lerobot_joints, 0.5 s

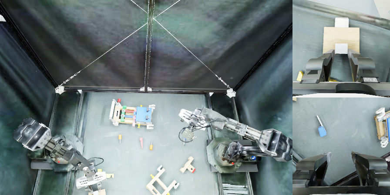R joints -31 -22 33 0 66 -92, 146 -222 184, 11 17 -98, 46 86 20, 40. L joints -28 -6 62 -60 24 -81, -203 265 33, -49 -13 -86, -27 96 1, 26. Camera -215 28 1236, 44 -2 -90, 1 -100 3
{"right_j1.pos": -30.7, "right_j2.pos": -21.6, "right_j3.pos": 33.0, "right_j4.pos": 0.3, "right_j5.pos": 65.7, "right_j6.pos": -91.6, "right_grip.pos": 66, "left_j1.pos": -28.2, "left_j2.pos": -6.1, "left_j3.pos": 61.8, "left_j4.pos": -59.8, "left_j5.pos": 24.2, "left_j6.pos": -81.2, "left_grip.pos": 42}

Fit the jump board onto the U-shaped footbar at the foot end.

{"right_j1.pos": -30.7, "right_j2.pos": -21.6, "right_j3.pos": 33.0, "right_j4.pos": 0.3, "right_j5.pos": 65.7, "right_j6.pos": -91.6, "right_grip.pos": 66, "left_j1.pos": -28.1, "left_j2.pos": -9.8, "left_j3.pos": 60.7, "left_j4.pos": -51.7, "left_j5.pos": 27.0, "left_j6.pos": -90.2, "left_grip.pos": 19}
